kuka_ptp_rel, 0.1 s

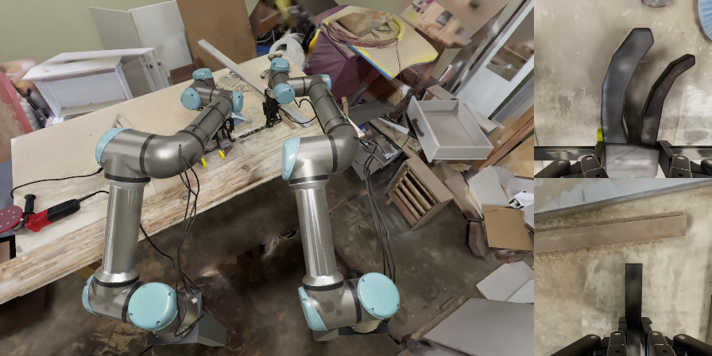R joints 96 -29 39 -96 -81 -112, 817 -45 36, -8 15 -98, -88 -47 0, 17. L joints 74 -40 58 -93 -104 -223, 716 168 44, -31 -16 -94, 47 -88 -1, 56. Camera -143 -10 1034, 55 -1 -84, -4 -100 -2

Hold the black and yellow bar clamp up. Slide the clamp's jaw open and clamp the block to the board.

R: GRIP(0.0)
L: PTP_REL {A1 -0.20, A2 0.41, A3 -0.77, A4 0.31, A5 -0.05, A6 -0.20}
L: GRIP(16.7)
